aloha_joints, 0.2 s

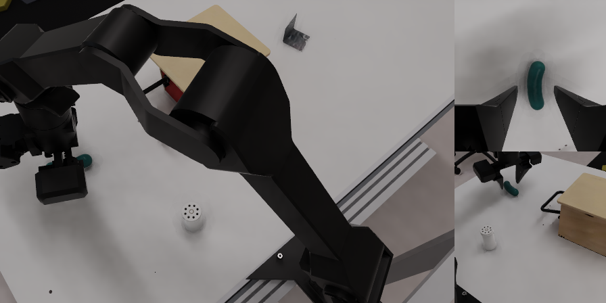R joints 23 127 93 -47 -6 -43, 412 195 35, 11 16 -98, 91 -40 4, 50. Camera 52 168 577, 34 -30 -89, -64 -77 1
[0.404, 2.221, 1.629, -0.814, -0.103, -0.746, 0.58]

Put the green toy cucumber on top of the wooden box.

[0.407, 2.260, 1.616, -0.763, -0.107, -0.756, 0.58]
